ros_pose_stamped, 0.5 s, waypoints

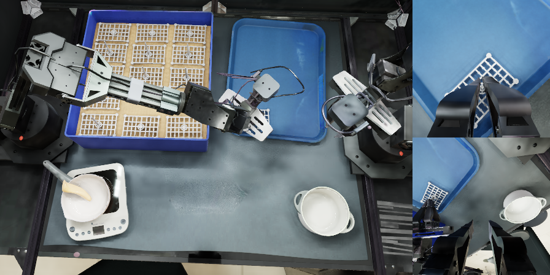R -34 -274 190, -23 29 -93, -78 -62 0, 23. L 61 -124 46, 41 -40 -82, -70 -71 0, 1. Camera -277 -1 813, 32 1 -95, 4 -100 0
right_pose: {position: {x: -0.0337, y: -0.2737, z: 0.1899}, orientation: {x: -0.884, y: 0.427, z: 0.170, w: 0.081}}
right_gripper: {position: 0.0226}
left_pose: {position: {x: 0.0608, y: -0.1239, z: 0.0457}, orientation: {x: 0.883, y: -0.360, z: 0.280, w: 0.115}}
left_gripper: {position: 0.0009}

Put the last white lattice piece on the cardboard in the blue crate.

right_pose: {position: {x: -0.0337, y: -0.2736, z: 0.1901}, orientation: {x: -0.884, y: 0.428, z: 0.171, w: 0.081}}
right_gripper: {position: 0.0239}
left_pose: {position: {x: 0.0611, y: -0.1086, z: 0.1512}, orientation: {x: 0.883, y: -0.360, z: 0.280, w: 0.112}}
left_gripper: {position: 0.0000}
